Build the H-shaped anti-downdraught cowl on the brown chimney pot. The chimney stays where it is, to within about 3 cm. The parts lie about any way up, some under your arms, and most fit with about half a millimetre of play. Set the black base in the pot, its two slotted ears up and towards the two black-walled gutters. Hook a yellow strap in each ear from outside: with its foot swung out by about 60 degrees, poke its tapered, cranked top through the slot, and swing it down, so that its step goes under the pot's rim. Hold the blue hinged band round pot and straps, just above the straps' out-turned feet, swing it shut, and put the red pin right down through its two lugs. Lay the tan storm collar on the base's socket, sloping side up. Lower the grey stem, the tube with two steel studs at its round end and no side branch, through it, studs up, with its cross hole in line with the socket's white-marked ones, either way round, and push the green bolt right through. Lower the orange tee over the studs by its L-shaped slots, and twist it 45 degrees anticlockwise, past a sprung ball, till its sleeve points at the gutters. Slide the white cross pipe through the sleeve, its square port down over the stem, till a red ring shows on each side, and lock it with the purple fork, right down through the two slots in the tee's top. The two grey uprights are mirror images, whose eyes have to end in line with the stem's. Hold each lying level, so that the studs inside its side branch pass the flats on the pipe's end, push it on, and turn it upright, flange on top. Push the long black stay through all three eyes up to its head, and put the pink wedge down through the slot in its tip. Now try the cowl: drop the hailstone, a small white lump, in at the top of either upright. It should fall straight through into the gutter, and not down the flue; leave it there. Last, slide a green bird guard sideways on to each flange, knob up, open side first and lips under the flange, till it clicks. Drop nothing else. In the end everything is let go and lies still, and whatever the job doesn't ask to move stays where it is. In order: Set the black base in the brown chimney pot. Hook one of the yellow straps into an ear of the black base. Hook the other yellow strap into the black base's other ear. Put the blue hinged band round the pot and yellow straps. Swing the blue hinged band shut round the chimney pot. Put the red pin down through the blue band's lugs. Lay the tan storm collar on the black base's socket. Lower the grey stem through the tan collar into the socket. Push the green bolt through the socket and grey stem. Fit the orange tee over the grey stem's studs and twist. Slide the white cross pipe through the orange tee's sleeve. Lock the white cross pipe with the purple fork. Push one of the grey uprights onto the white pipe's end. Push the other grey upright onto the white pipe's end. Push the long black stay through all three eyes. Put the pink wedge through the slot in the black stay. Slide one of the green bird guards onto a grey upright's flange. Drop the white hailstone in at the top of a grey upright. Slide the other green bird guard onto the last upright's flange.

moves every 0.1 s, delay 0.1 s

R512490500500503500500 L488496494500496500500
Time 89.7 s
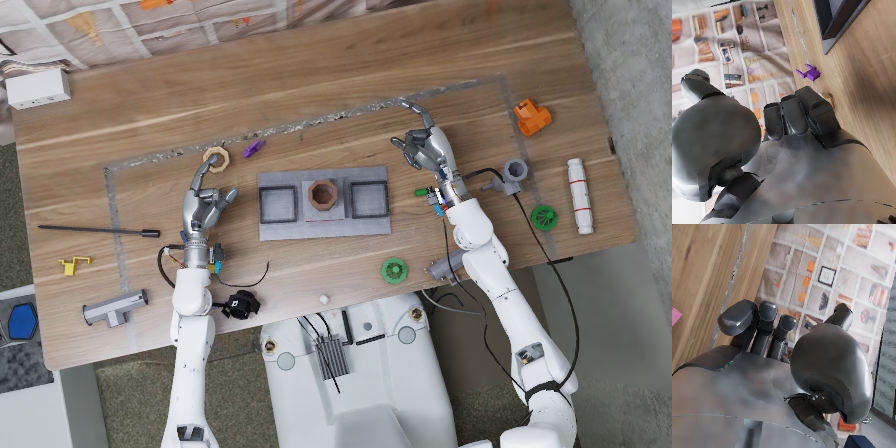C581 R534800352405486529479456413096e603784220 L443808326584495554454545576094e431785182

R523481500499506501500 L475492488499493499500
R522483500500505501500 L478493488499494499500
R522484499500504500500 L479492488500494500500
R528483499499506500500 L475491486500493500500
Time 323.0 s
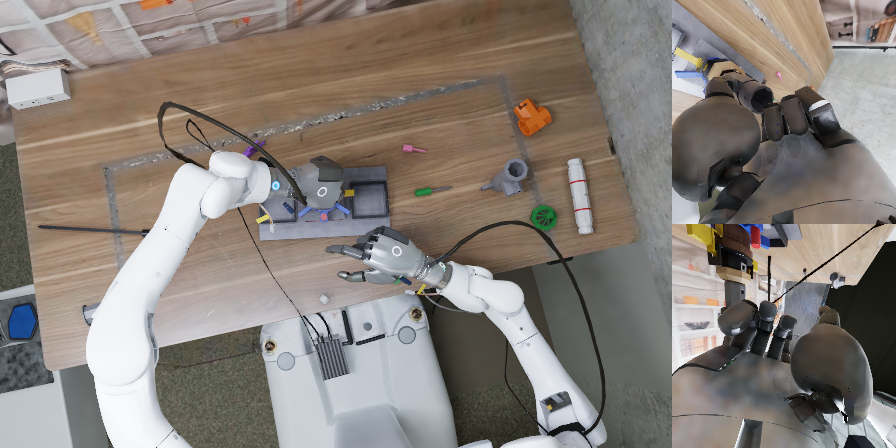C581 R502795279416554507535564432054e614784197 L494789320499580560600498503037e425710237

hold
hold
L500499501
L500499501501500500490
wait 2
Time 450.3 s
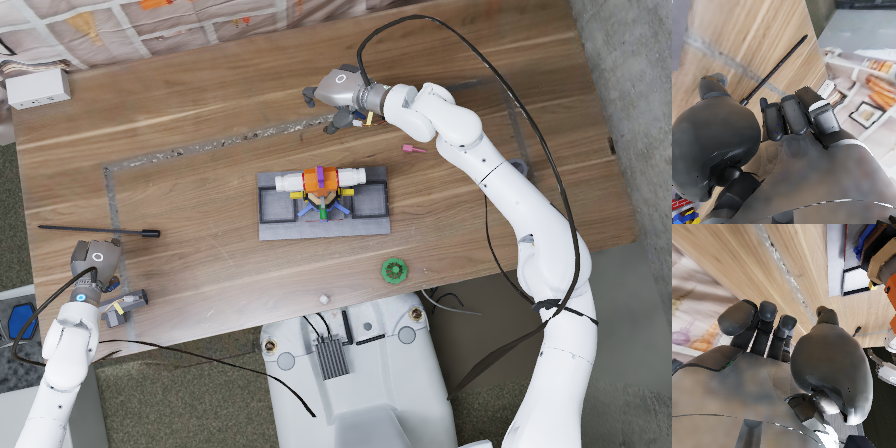C581 R494786354479598493550504413049e588728269 L374818279453588500487493599059e394714171

L482510454503492499500e529630411
L477512446502490499500e531632406
L477513441502489498500e533633401
L474516434502487498500e534634398
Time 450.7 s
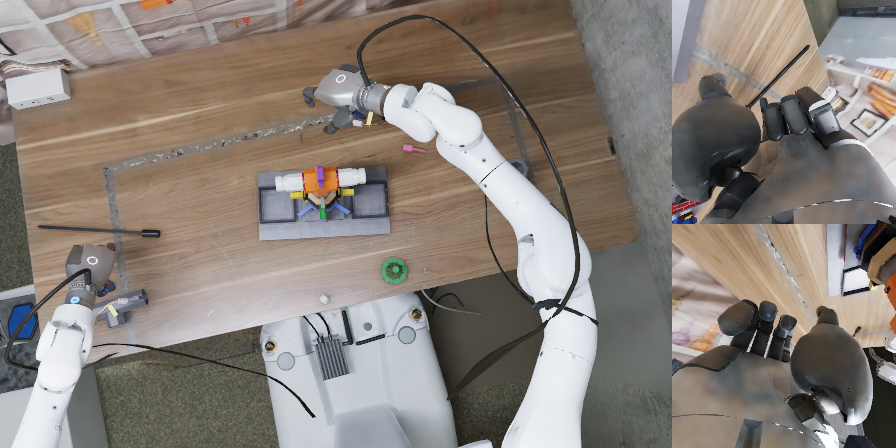C581 R494786354479598493550504413049e588728269 L372819276455589496485497599059e394714171

L472514433503486499500e535635395
L477513435503487500500e536635394
L475514431503486499500e537635392
L475512434504486501500e537635391
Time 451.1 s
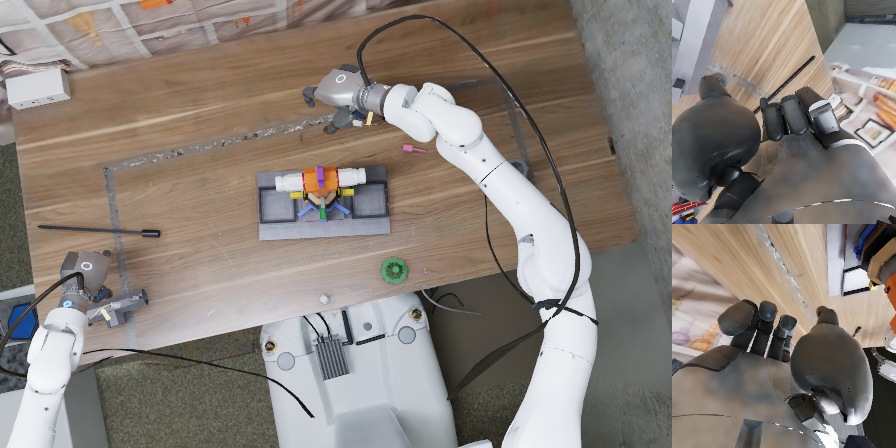C581 R494786354479598493550504413049e588728269 L369822272458590491483502598059e394714171

L480510437505487501500e538635390
L480510435505486501500e538635389
L478511433505486501500e538635388
L478511433505486501500e538635388
L478511433505486501500e538635388
L478510433505486501500e538635388
L478510433505486501500e538635388
L478510434505486501500e538635388
L478510434505486501500e538635388
L478510434505486501500e538635388
L478510434505486501500e538635388
L478510434505486501500e538635388
L478510434505486501500e538635388
L478510434505486501500e538635388
L478510434505486501500e538635388
L478510434505486501500e538635388
L500500500500500500500
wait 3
L495500493502499495500
L490501488501498490500
L487501490501498494500
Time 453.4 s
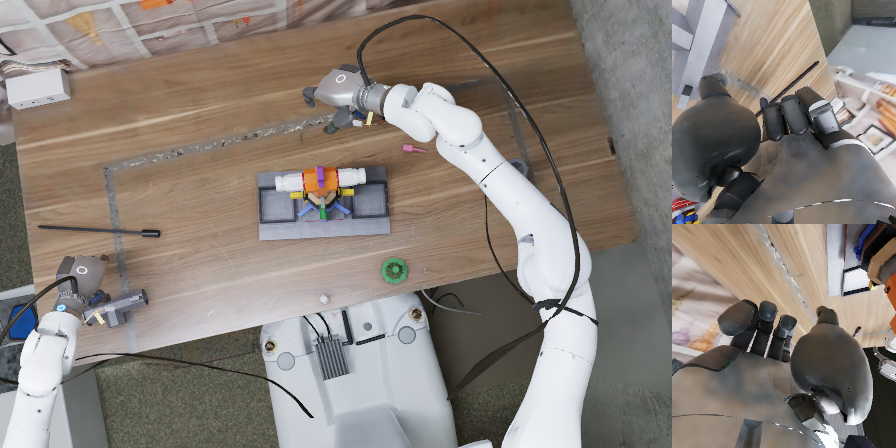C581 R494786354479598493550504413049e588728269 L368823270464593490482503598059e394714171

L493500496
hold
hold
hold
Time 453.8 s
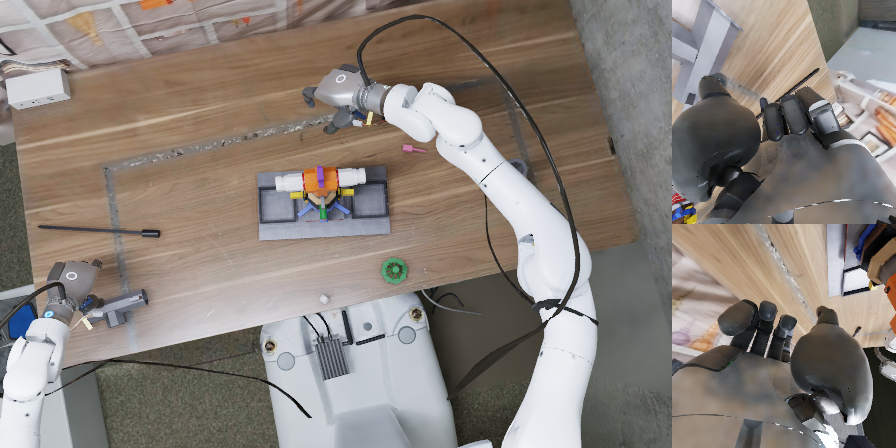C581 R494786354479598493550504413049e588728269 L366823268467594490481504598059e394714171

L496500499502499496500
L492501497503497492500
L484502494504496490500
L482502494505496488500e498506519
L480504488505496487500e498511520
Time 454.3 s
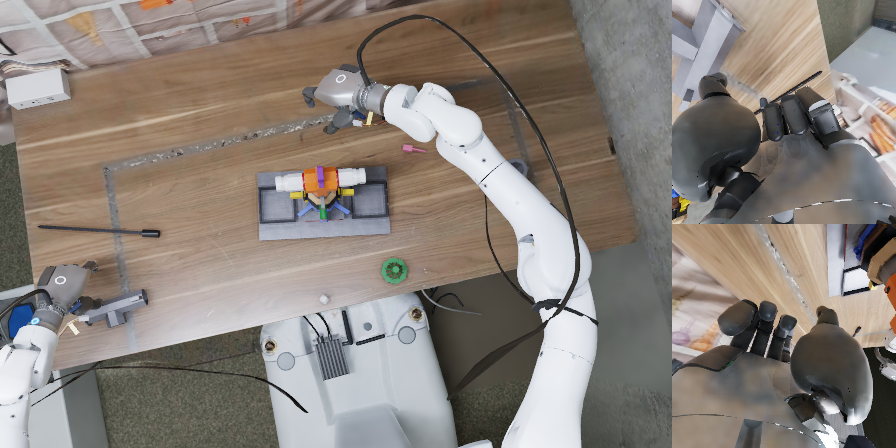C581 R494786354479598493550504413049e588728269 L363823267481598495477501597059e394714174

L481505485505495487500
L487505481503496491500
L493506478500498495500
L498504481501499495500
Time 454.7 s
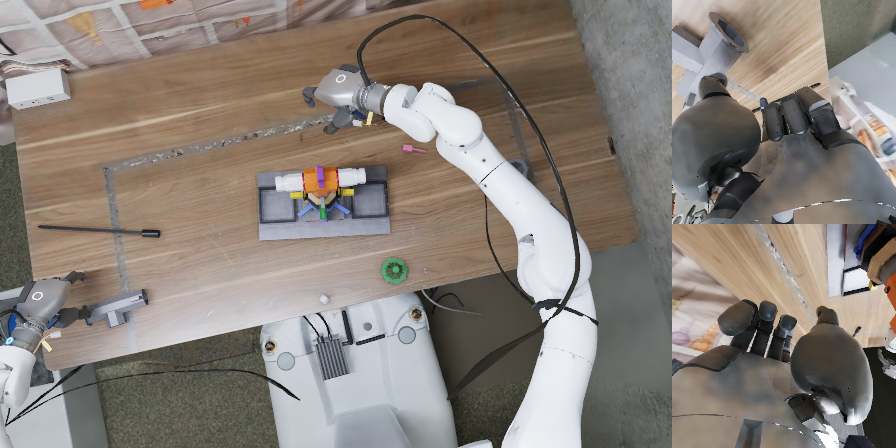C581 R494786354479598493550504413049e588728269 L358824261497600500472499596059e394718180

L498501488502499496500
L499502489
L500501493500499499500
L501500494501499498500
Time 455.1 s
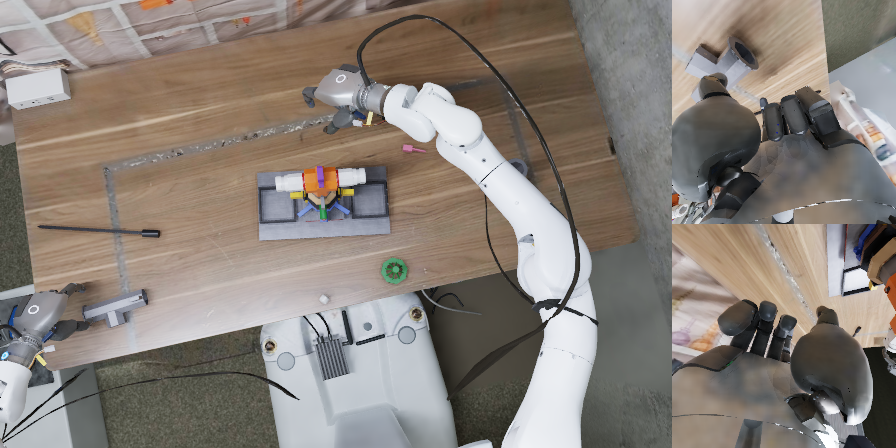C581 R494786354479598493550504413049e588728269 L358825256502600502470499595059e394720179

L502500493
L500501492500500499500
L501501493501500498500
L500501496
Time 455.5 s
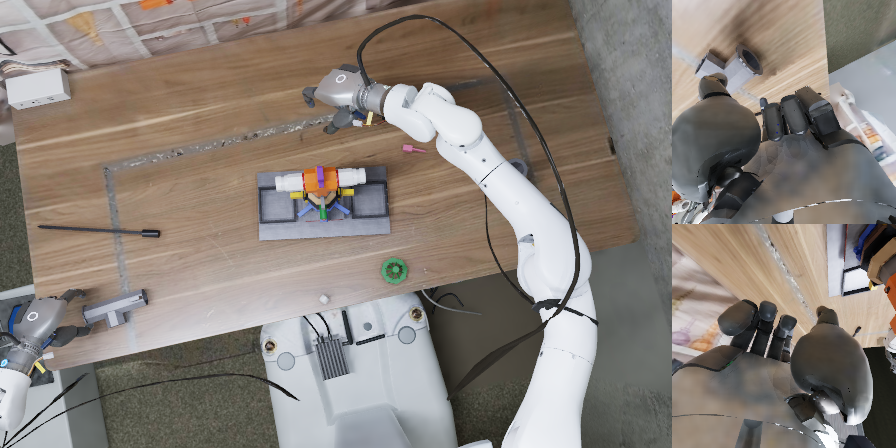C581 R494786354479598493550504413049e588728269 L358825253504600503469499595059e394721178

hold
hold
L501498503
L501499503
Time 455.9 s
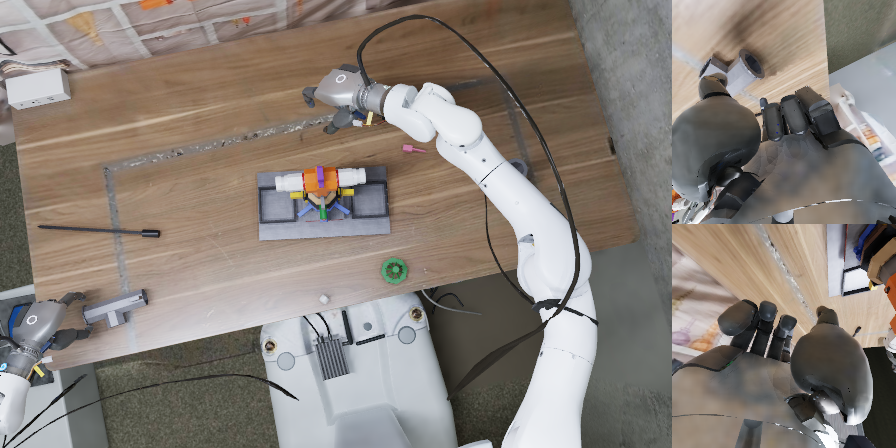C581 R494786354479598493550504413049e588728269 L358826252505600503469499595059e394722178

L501499502
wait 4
L500510500
L500518500
L501517498
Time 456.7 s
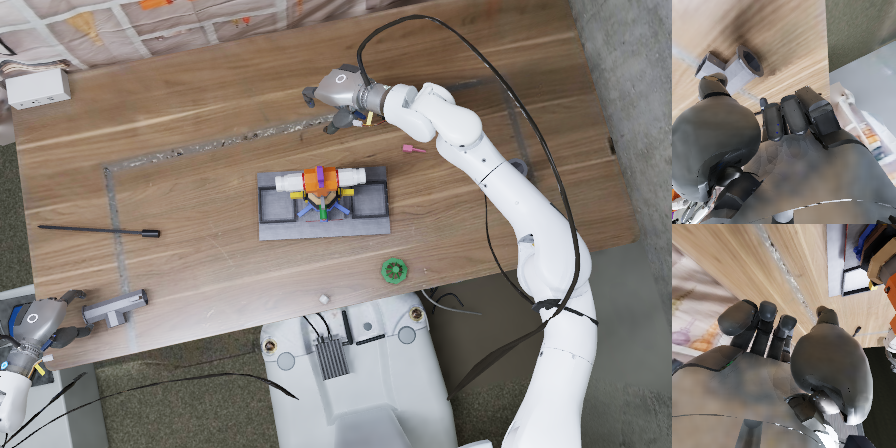C581 R494786354479598493550504413049e588728269 L358827253505600504469498595059e394723180

L500515497
L500513500
L501512500
L501510499
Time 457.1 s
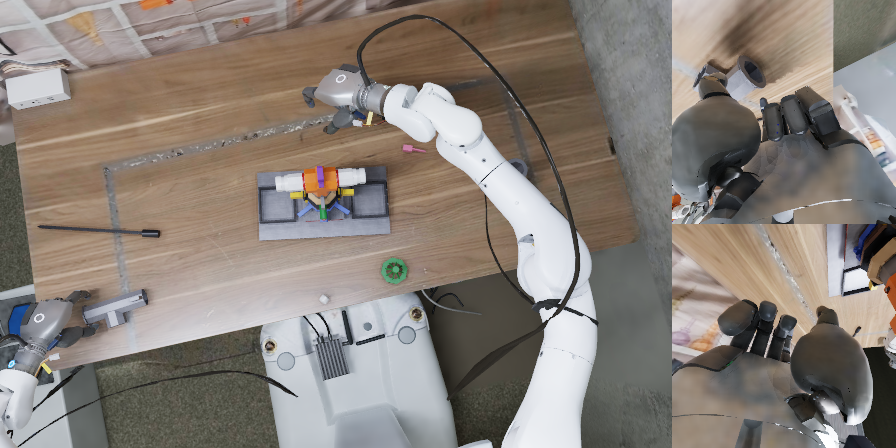C581 R494786354479598493550504413049e588728269 L359833252505600504470498595059e394727184

L500508501
L500508501
L500507501
L501507500500500501494
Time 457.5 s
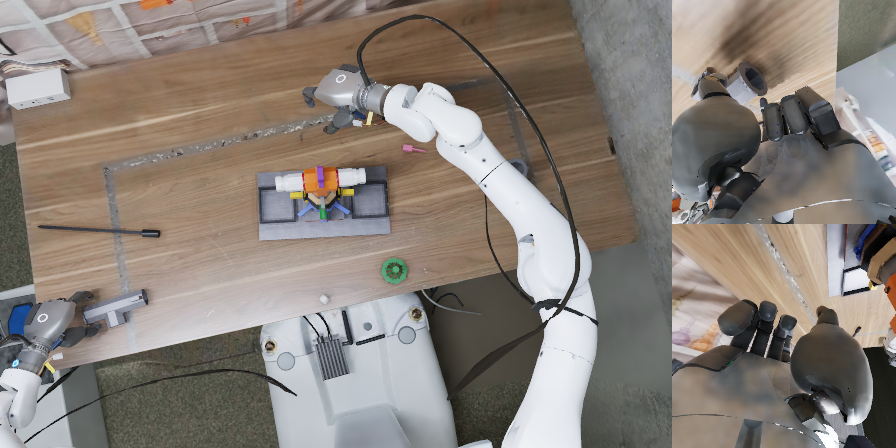C581 R494786354479598493550504413049e588728269 L358836252505600503470498595059e395730186

L501507501500500501494e501503501
L502504500
L501502500
hold
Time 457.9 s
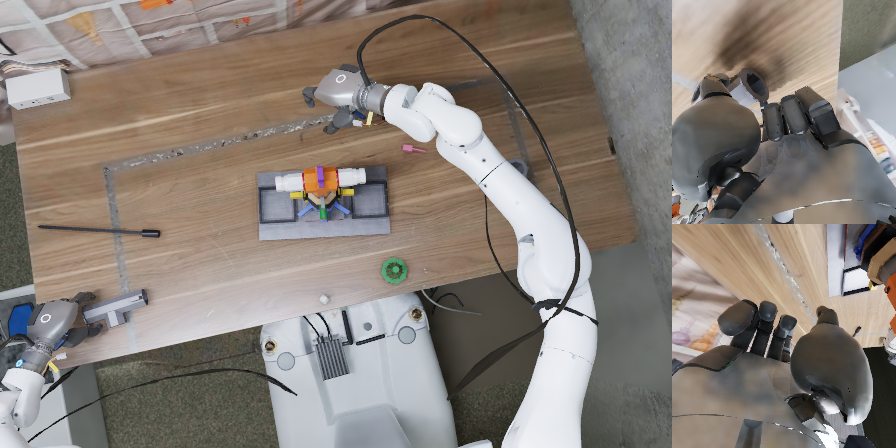C581 R494786354479598493550504413049e588728269 L359838252504600503469498595055e395731186

hold
hold
L500500501500500499460
L500500501500500500460
L499500501500500500466
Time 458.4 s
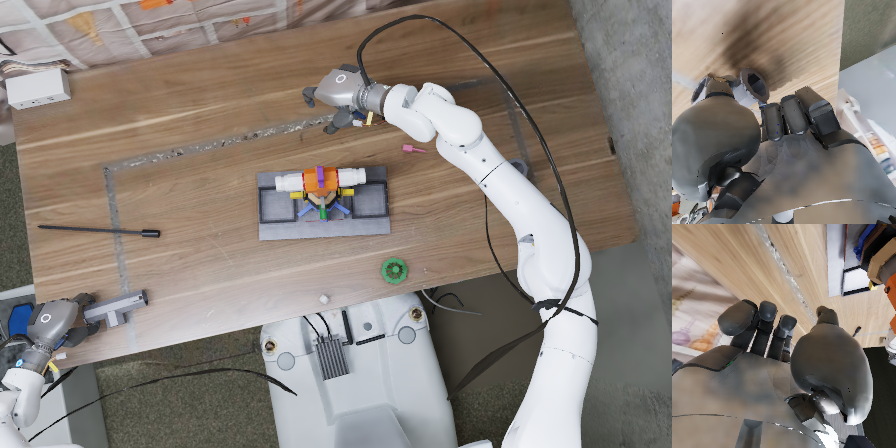C581 R494786354479598493550504413049e588728269 L359838252505600503469498595036e395731187

L500500500500500500466
L500500500500500500466
hold
hold
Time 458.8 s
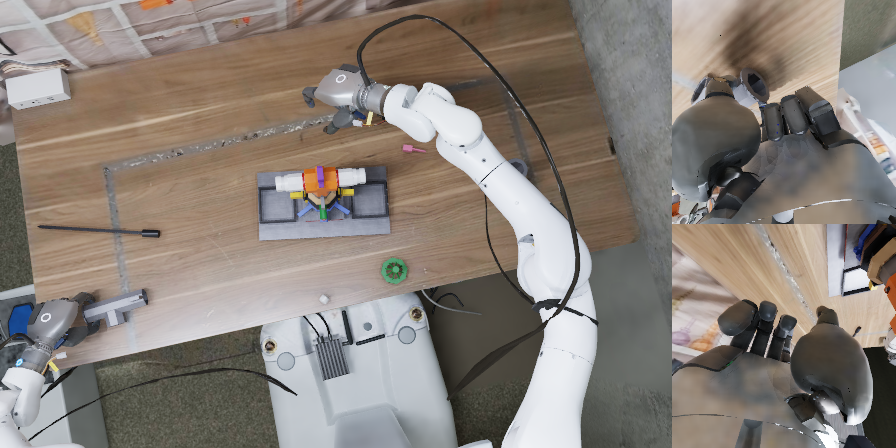C581 R494786354479598493550504413049e588728269 L359838253505600503469498595036e395731186

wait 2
L500489500
L500478500
L499472503
L500472505
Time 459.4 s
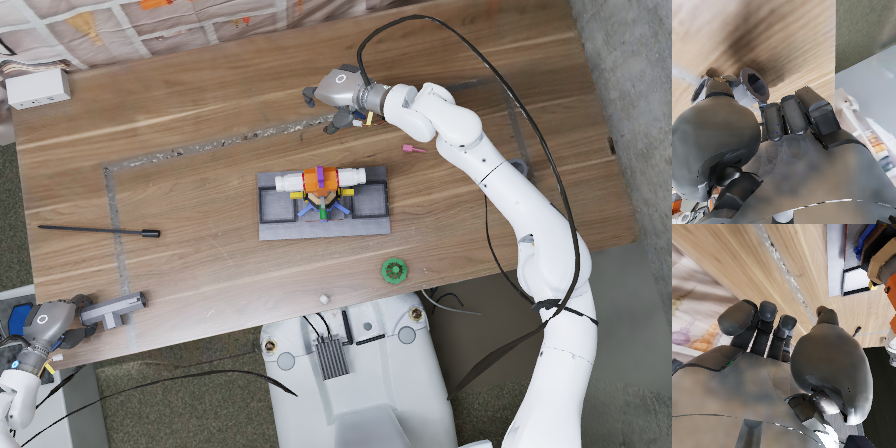C581 R494786354479598493550504413049e588728269 L359834251504600502470499595036e394727183

L501483505
L501492505
L501499502
hold
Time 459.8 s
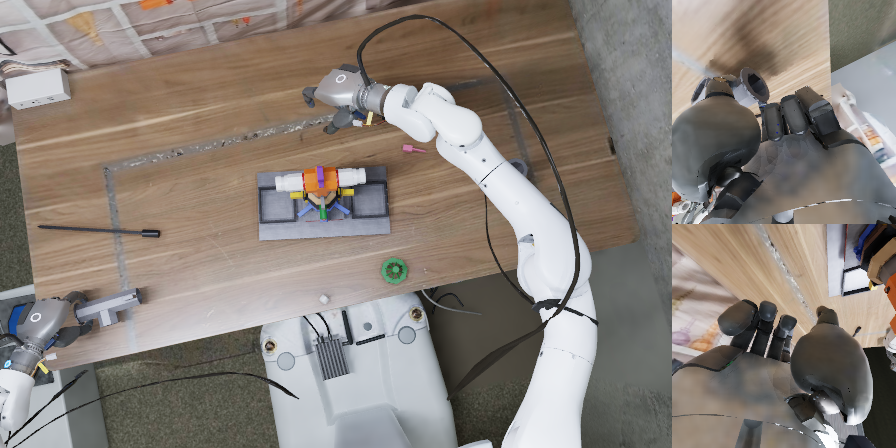C581 R494786354479598493550504413049e588728269 L359828253505600503469498595036e394723180

hold
hold
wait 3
R502494495497503504500
R504487490495506508500
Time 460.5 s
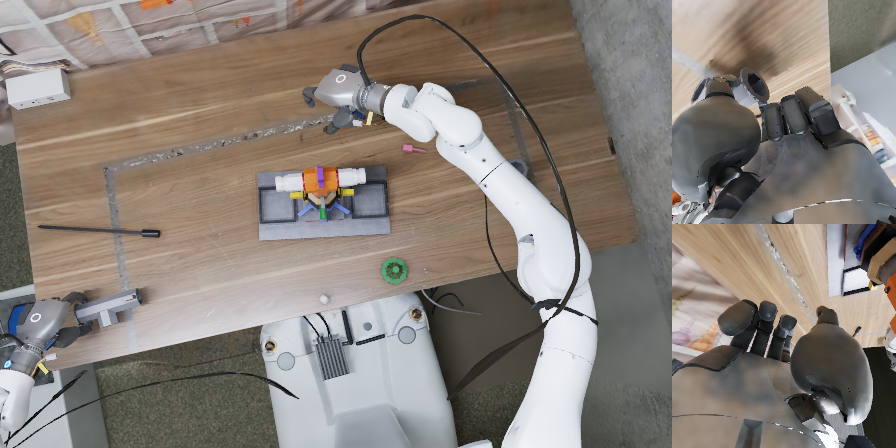C581 R494785354478597492549504413049e590728268 L359828253505600503469498595036e394723180

R508484485493509511500 L510494509501503500490
R508483482492510512500 L521488519501506500490
R505490487495506508500 L517489517501504500490
R504492489496505506500 L517488518501505500490
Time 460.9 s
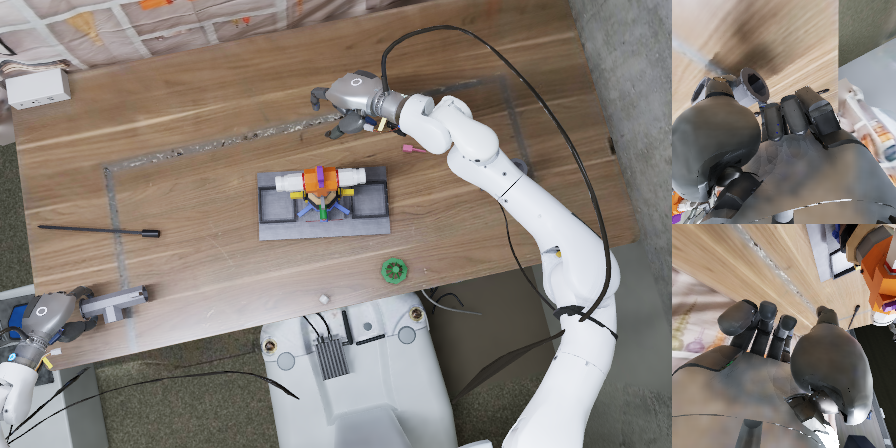C581 R496779349464592487538502407049e601730265 L363826257504600503474498597036e394721179

R504491487495506507500 L521488517500506501490
R506490486494507508500 L526485523501507500490
R506491486493507508510 L527482526502507500490
R506491486493507508510 L527485524501508500490
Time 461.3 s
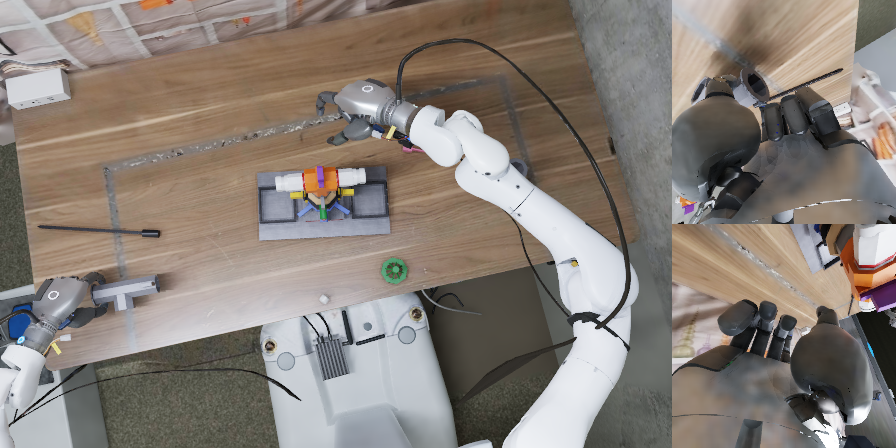C581 R498775344453587484529498404051e608731261 L371821264504600503482497598036e394717179

R506491486493507508506 L527483526501508500490
R506492486493507507500 L526484525500508500490
R506493485493507507500 L526483525501508500490
R506492485493506507500 L527484525501508501490
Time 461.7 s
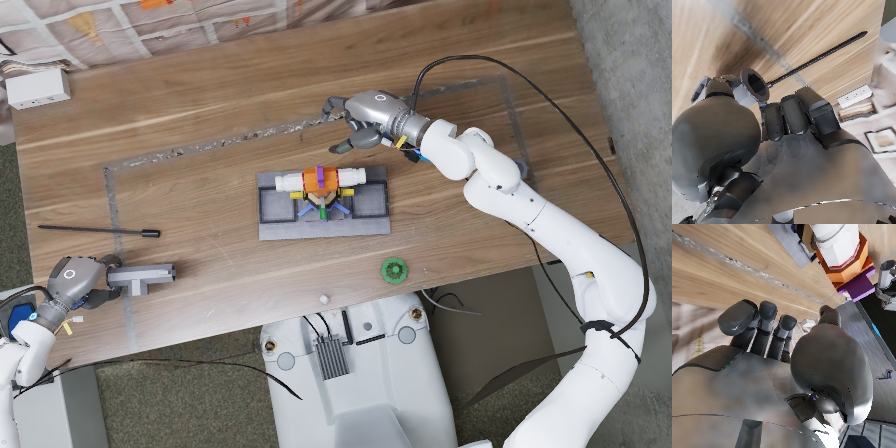C581 R500772339442579480520491402058e615732256 L381815273504600504492497600036e394714182

R506495485492506507500 L528485523501508501490
R507496486491507506500 L528484523501508500490
R507497485491507506500 L527484523501508500490
R506496485491506506500 L528485521500508501490
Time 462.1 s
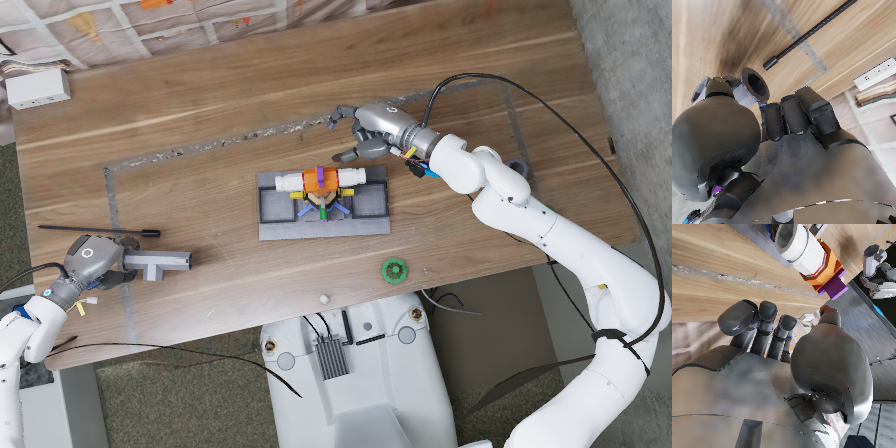C581 R502769334433570477512480403058e620732252 L392809282504600504503495600036e394711188

R507497485491506506500 L530487519500509501490
R507497486491506505500 L530486519501509500490
R507498486491506505500 L532485518501508500490
R507498485491505505500 L532487515500508500490
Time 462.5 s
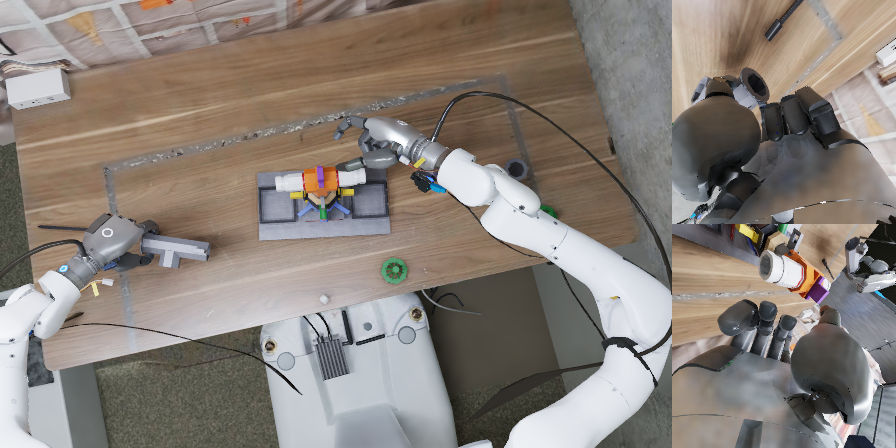C581 R505768328425561475506468405058e625732248 L403804290504600504515495599036e396708194

R507499485490505504500 L533486515501509500490
R507499485489505504500 L534486514501509501490
R507498485489505504500 L535488510501509501490
R508498485490505504500e508502490 L535487510501509500490
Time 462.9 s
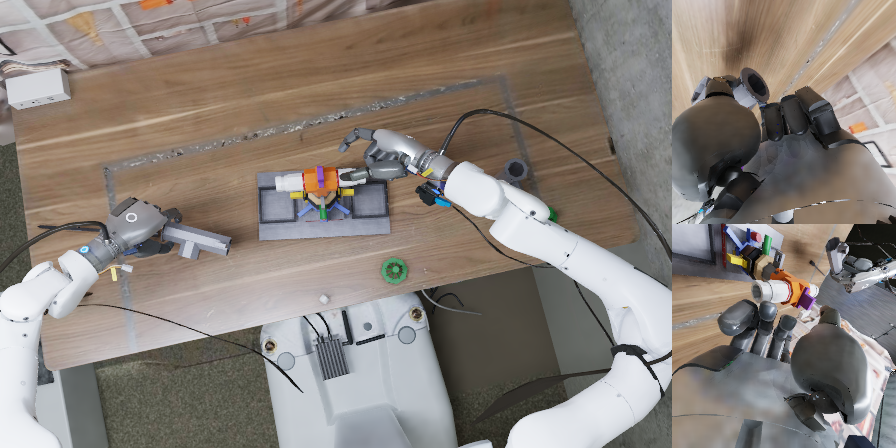C581 R507767322419551472502454411058e628731244 L416799295504600505526494596036e397704199

R508499485490504503500e507502490 L535487509501509500490
R507499485489504503500 L536488507500509501490
R507499486489504503500 L536489505500509501490e503498508
R508500485489503502500 L536488504501509501490e503499506
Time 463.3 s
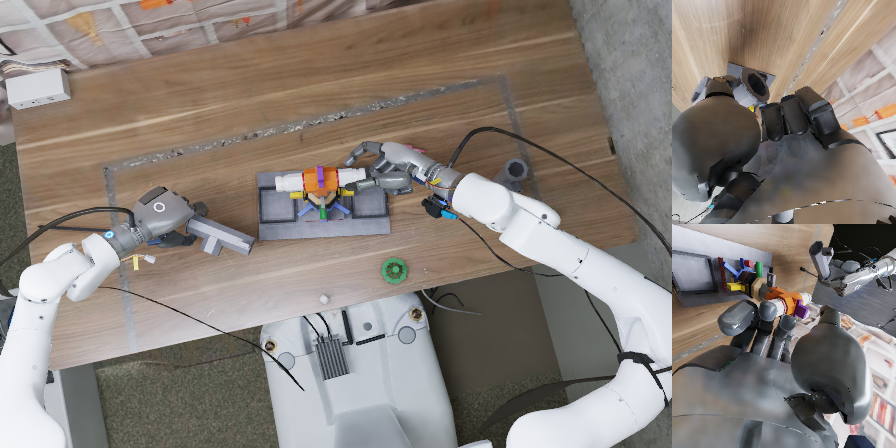C581 R510766315415542469500441419058e631730241 L430794298504600504538494592036e399702204

R508501485488503501500 L538489502501509500490
R508500485488503501500 L538490501501509500490
R507499486489502502500 L537490500501509500490
R508500486489502501500 L537491499501509501490
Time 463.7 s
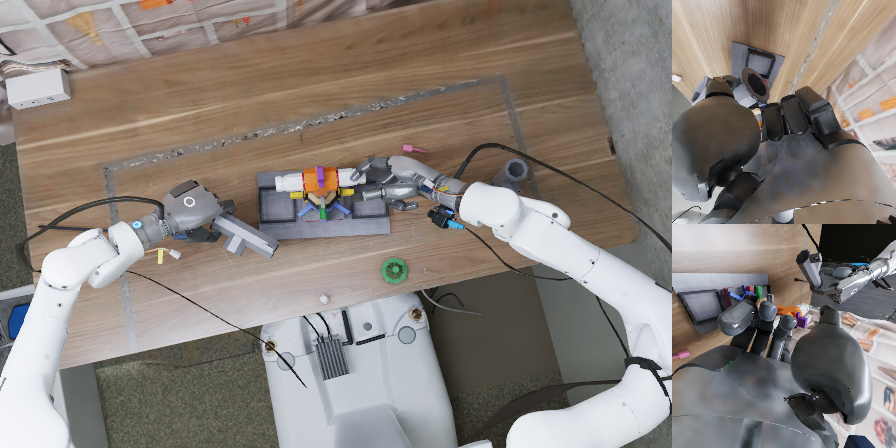C581 R512767309413534466499428431058e633728238 L444791299504600505549494587036e401700207

R508502485488501501500e502503496 L537491497501509501490
R508504486488501500500e501505497 L537491496501509501490
R507506486487500500500 L537492495500509501490
R506506485487500500500 L537492495500509500490e505499509
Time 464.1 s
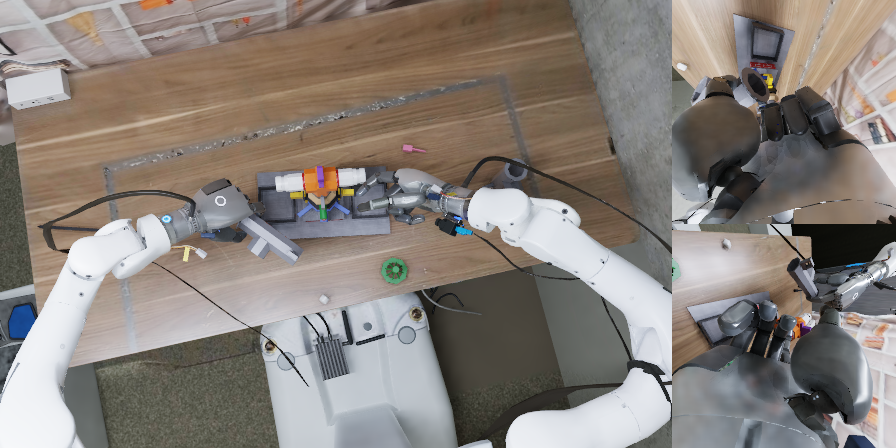C581 R515768302412527462498417445058e634728237 L459787297504600505559493580036e403697211

R506507485488500500500 L537492495501509500490e505500508
R506508485488499500500 L537492495501509500490
R508510485487499499500 L538492495501509501490
R507511486487498499500 L537493495501508501490
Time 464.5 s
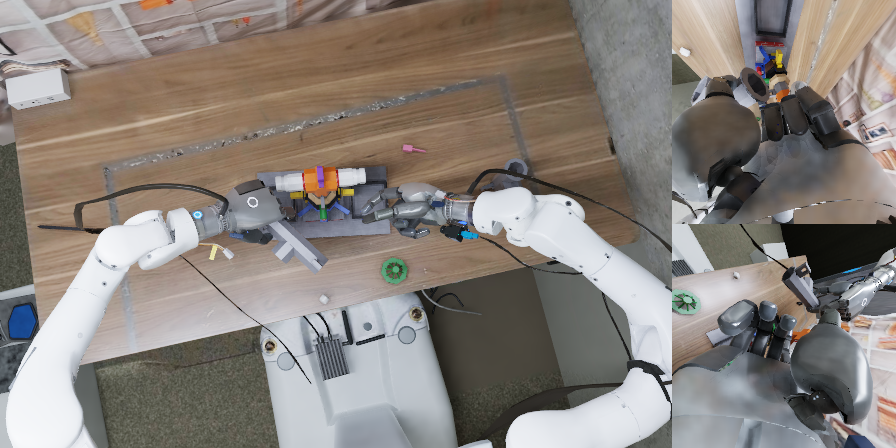C581 R518771296412520457499408460058e634728237 L473784295504600506568493573036e406696215

R506511485488497499500e494511506 L537493494501508501490
R506512486488497498500e494511506 L537492494501509500490
R504510488490498499500 L535492495501508500490
R502508493493499499500 L531493496500507500490
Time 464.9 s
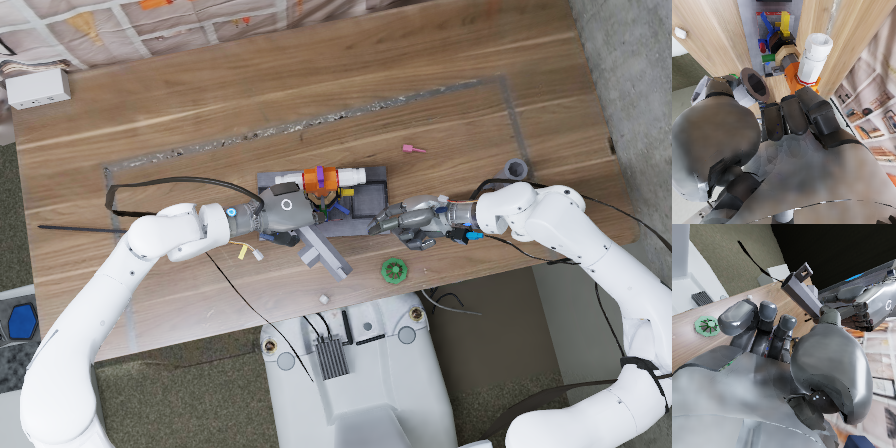C581 R521776290414514450498403476058e632731239 L488782293504600506576493564036e411694220

R502507494495499499500 L525495497500506501490e508502510
R501505495496499500500 L519496497500505501490e506504508
R501504496497499500500 L514497499501503500490
R500502498 L512497499501503500490
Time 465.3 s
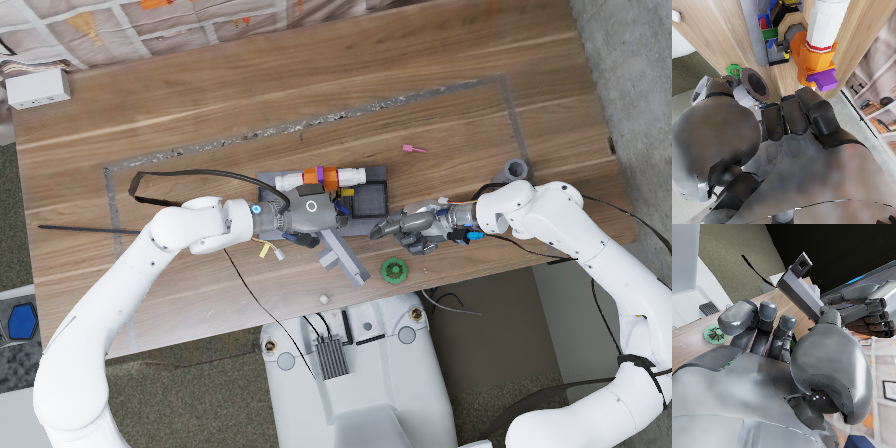C581 R522778288415511449497402483058e631732240 L497780292504600506581493558036e414694224

L510498499
L509498498500502500490
L507499499
L507499499500502501490
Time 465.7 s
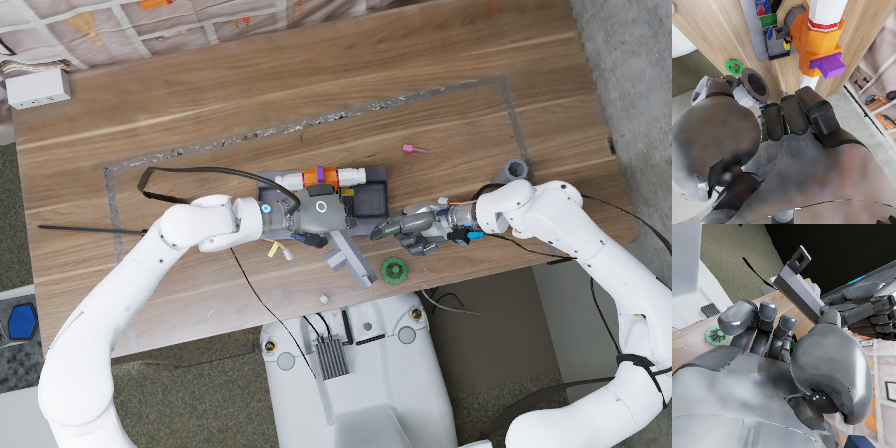C581 R522778287415511448497401484058e631732240 L501779291505600506582493556036e416694226

L507499499
L507498499500502500490
L504499500
hold
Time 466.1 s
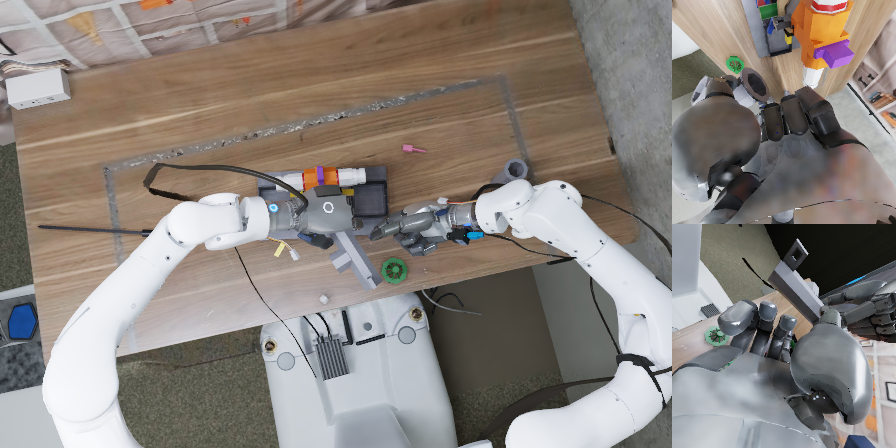C581 R522778287415511448497401484058e631732240 L504778291504600506584493554036e417693227

hold
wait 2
R492502495
R486503490500499501500
R488502489
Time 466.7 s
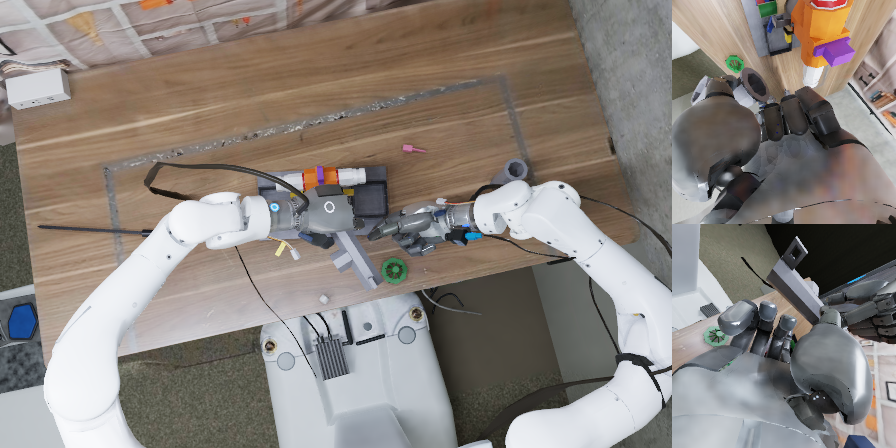C581 R520778287415511448497401484058e631732240 L504778291504600506584493554036e418694227

R490503491
R490502493
R490502493
R492502494
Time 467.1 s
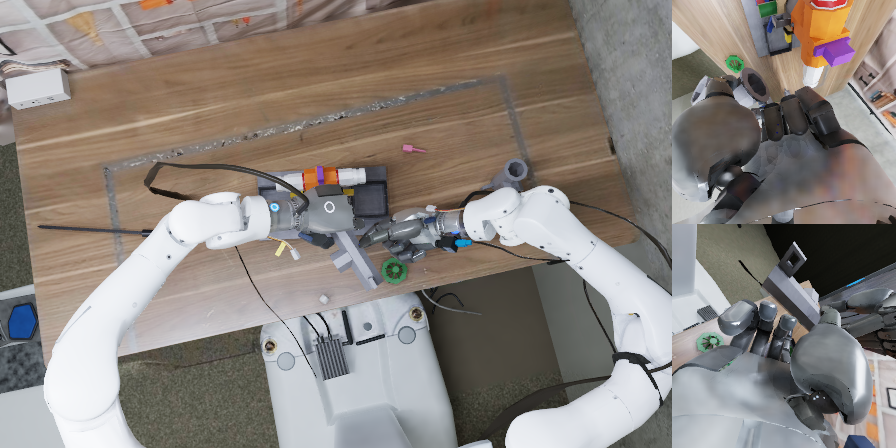C581 R516779284416510447498401484058e630734241 L504778291504600506584493554036e418694227

R493502494
R493501494
R495501496
R495501496500499501495
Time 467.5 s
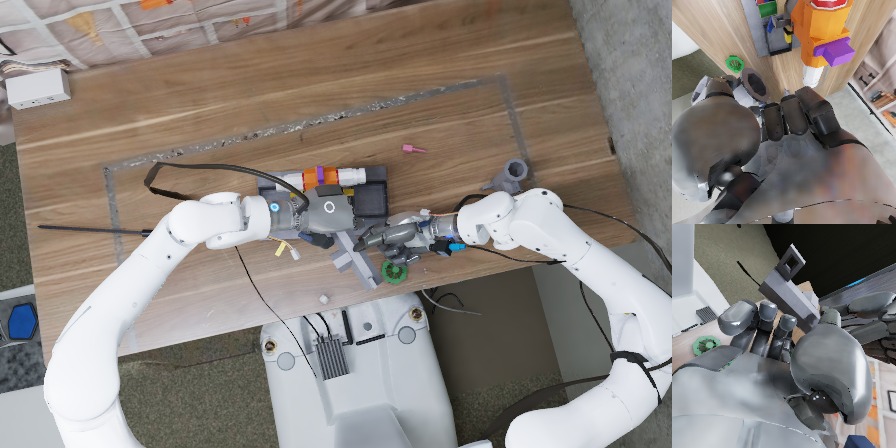C581 R513779282416510447498401484058e629735241 L504778291504600506584493554036e418694227

R494501495500500501495
R495501496
R498501497
hold
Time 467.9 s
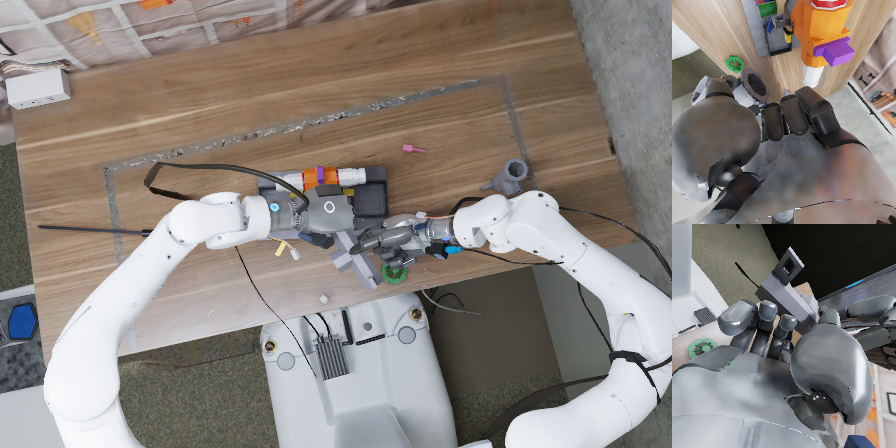C581 R512779281416510447499401484056e629735241 L504778291504600506584493554036e418694227

hold
hold
R500501500500500500460
R500501500500500500460
R500500500500500500465
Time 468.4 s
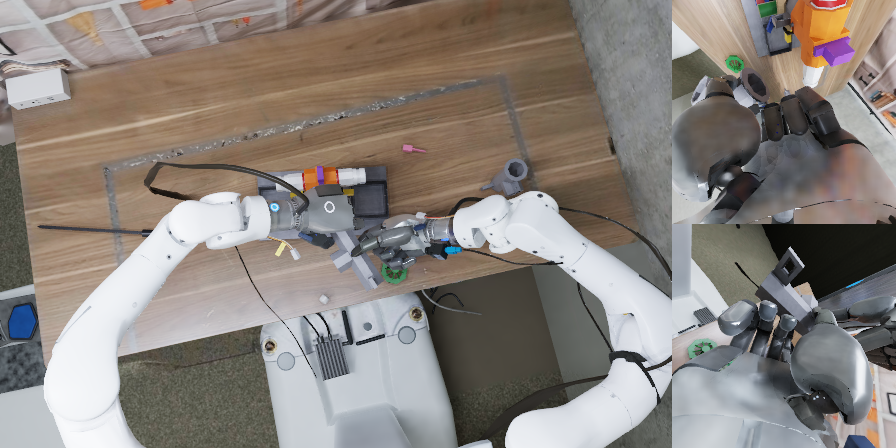C581 R511780281416510447499401484038e629735241 L504778291504600506584493554036e418694227

R500500500500500500465
R500500500500500500465
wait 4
L500500500500500500507
hold
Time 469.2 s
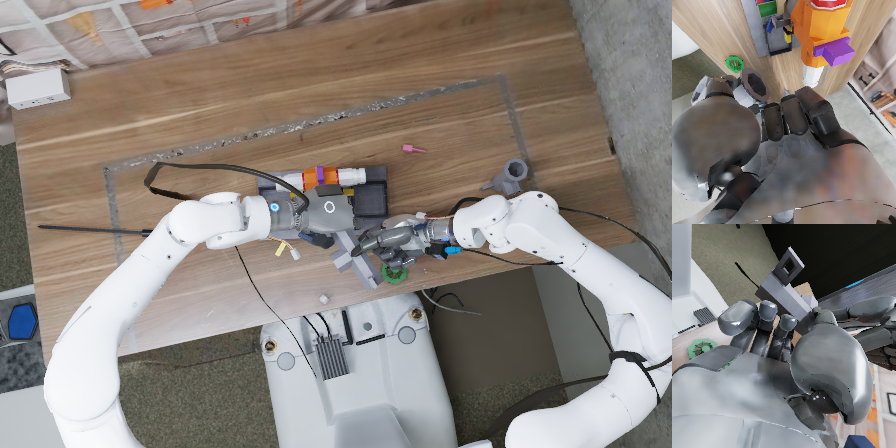C581 R511780281416510447499401484038e629735241 L504778291504600506584493554036e418694227

L500500500500500500515
L500500500500500500515
L500500500500500500516
L500500500500500500510
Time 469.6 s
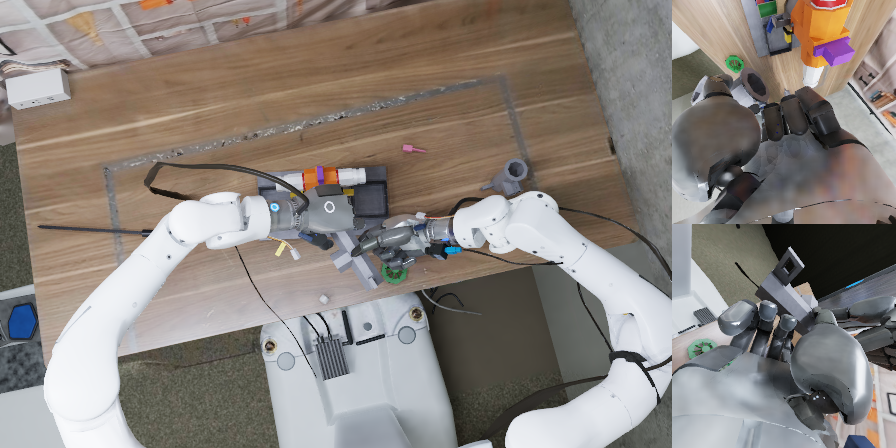C581 R511780281416510447499401484038e629735241 L504778291504600506584493554047e418694227

L500500500500500500505
hold
L499492499
L499483499
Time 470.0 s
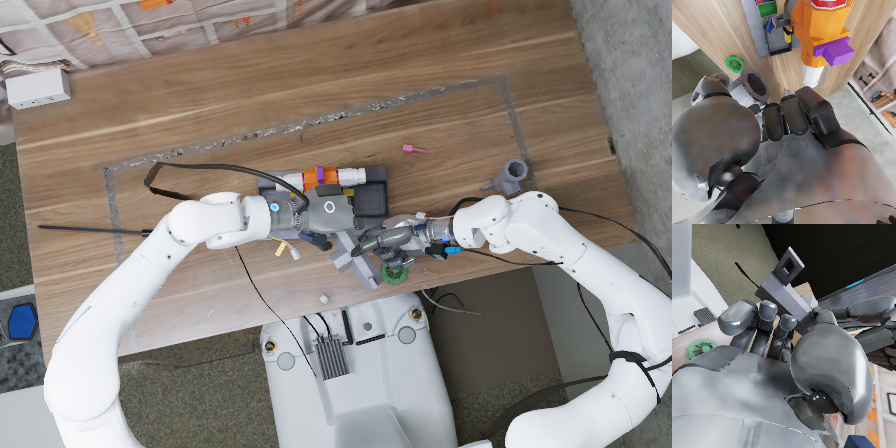C581 R511780281416510447499401484038e629735241 L504778291504600506584493554054e418693227

L499476499
L499476499
L499478498
L499480498
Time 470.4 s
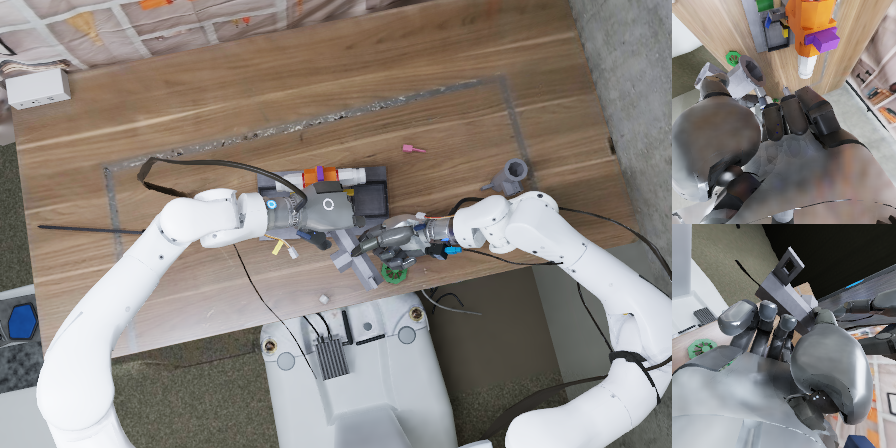C581 R511780281416510447499401484038e629735241 L503770291504600506584493554054e417690226

L500488499
L500495500
hold
hold
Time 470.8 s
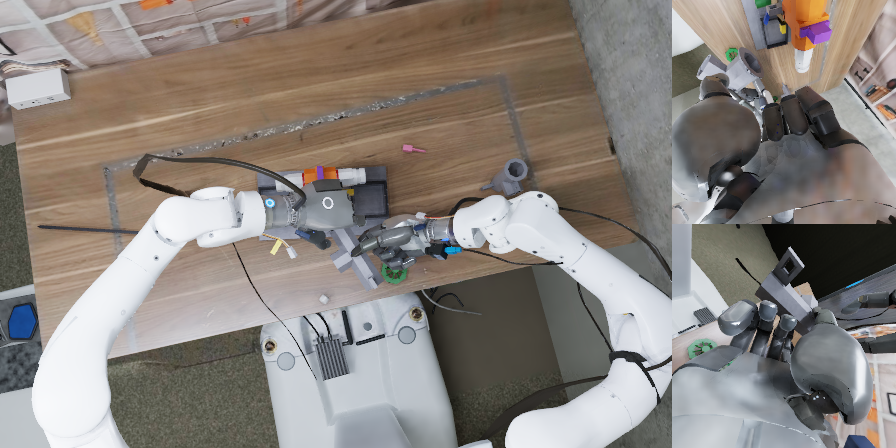C581 R511780281416510447499401484038e629735241 L503766290504600506584493554054e417687224

R513500508499502499490
R525501516499504498490
R521501516500504498490
R521499516500504499490
R525498517499504499490
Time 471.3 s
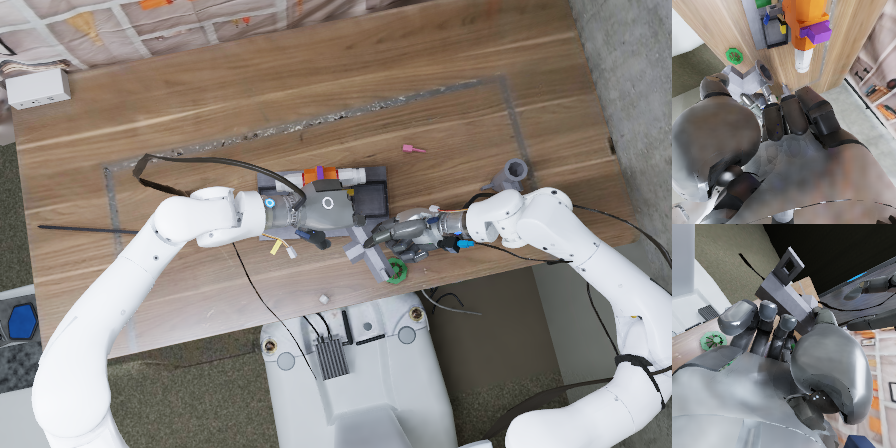C581 R518780285414511450497401485038e631733239 L503766290504600506584493554054e417687224

R532500524500506498490
R530499525500507498490 L505504492498498499500
R529499527499508497490 L509507485496496499500
R529499527499508497490 L511510480495496499500
